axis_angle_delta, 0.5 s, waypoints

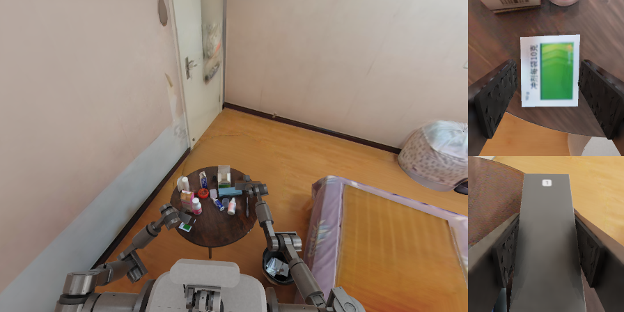R 840 -136 613, 74 3 -67, 5 -100 0, 37. L 518 220 628, 32 -12 -94, -34 -94 0, 49. Camera -114 -56 1858, 69 1 -72, 5 -100 3

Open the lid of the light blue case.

right position: 0.0 0.0 0.6; rotation: 0.76 0.38 0.53 0.5; gripper: 2.9
left position: 0.0 0.0 0.0; rotation: -0.27 0.08 -0.96 0.3; gripper: 4.8
